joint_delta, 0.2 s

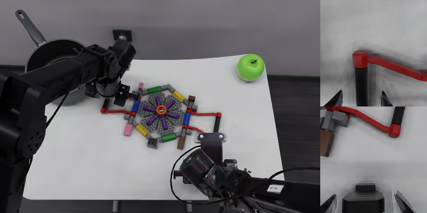R joints 51 88 27 -7 25 45, 221 -145 45, 51 0 -86, 0 -100 1, 57. L joints -27 133 98 -49 -13 -12, 424 127 28, 15 14 -98, -24 -96 -17, 36. Camera 19 -13 841, 42 -2 -91, 0 -100 2

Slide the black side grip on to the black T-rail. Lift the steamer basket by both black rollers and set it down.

R494518497524489492501 L503506495511501502501
